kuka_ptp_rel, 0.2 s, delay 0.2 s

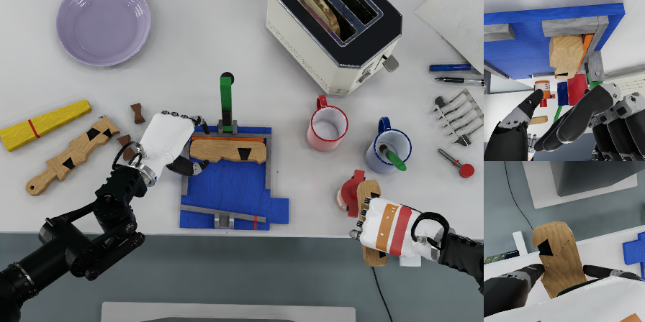R joints 52 -74 6 103 -131 -13 28, 288 -262 149, -12 12 -99, 21 97 9, 40, tips -51 103 197, -57 161 213, -54 106 159, -75 108 152, -95 111 146. L joints -39 13 -23 -69 103 11 20, 462 40 75, 5 -81 -59, 100 -1 9, 50, tips 34 102 189, 37 183 197, 42 129 142, 58 138 132, 77 145 123. Camera 166 -37 1260, 22 1 -97, 3 -100 0

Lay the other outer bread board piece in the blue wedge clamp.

R: PTP_REL {A1 2.09, A2 2.41, A3 0.97, A4 1.89, A5 -0.98, A6 1.40, A7 1.31}
R: GRIP(0.0)
L: PTP_REL {A1 -1.96, A2 5.03, A3 -0.36, A4 -5.20, A5 -1.46, A6 -3.97, A7 -2.43}
L: GRIP(55.5)
